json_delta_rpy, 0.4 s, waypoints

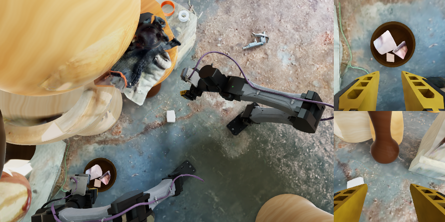R 314 -82 142, 63 37 -68, 50 -87 -1, 78. L 227 543 124, 15 -16 -98, -68 -73 2, 39. Camera 174 145 994, 11 -9 -99, -64 -77 0

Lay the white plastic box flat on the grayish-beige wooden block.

{"right": {"position": {"x": -69.5, "y": 125.2, "z": -94.7}, "rotation": {"roll": -1.2, "pitch": -2.0, "yaw": 19.2}, "grip": 0.85}, "left": {"rotation": {"roll": -0.1, "pitch": 0.1, "yaw": 0.0}, "grip": 0.44}}
